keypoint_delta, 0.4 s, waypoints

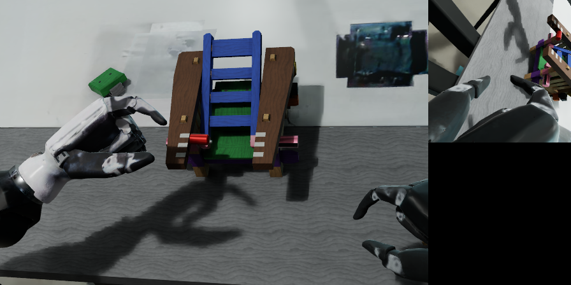R 52 589 323, -75 60 29, -17 -59 79, 25, tips 3 89 173, 5 138 185, -7 91 119, -28 92 121, -46 95 119. L -160 473 393, 87 -20 -45, 38 -29 88, 33, tips 14 101 164, 16 158 170, 22 103 108, 41 105 108, 58 110 105. Camera 720, -15 77 62, 98 19 0

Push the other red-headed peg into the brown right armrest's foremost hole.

R492477506552541497526536498t500501500i500500500m500500500 L508532482485450519492431522t500500500i500500500
